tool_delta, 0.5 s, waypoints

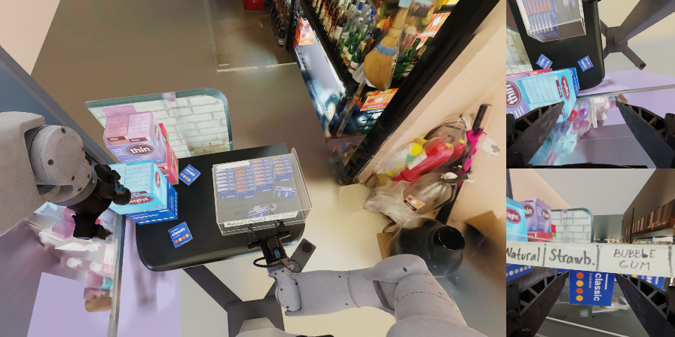R 22 779 251, -32 -5 95, 95 -1 32, 68. L -311 514 170, -8 100 3, 2 3 -100, 82. Camera 868, 0 88 48, 100 0 0

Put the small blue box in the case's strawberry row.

R488478555483500500497 L500501500500500500501
